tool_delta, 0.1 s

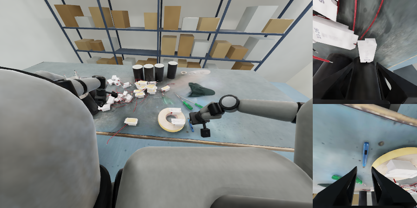R 247 494 317, -4 96 28, -99 -1 -11, 36. L -420 485 470, -32 94 -13, 36 -1 -93, 58. Base. Camera 547, 0 72 69, 100 -1 0

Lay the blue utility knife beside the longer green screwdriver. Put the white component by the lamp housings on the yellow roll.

R499500500500500501501 L501500501500500500508 B500500500
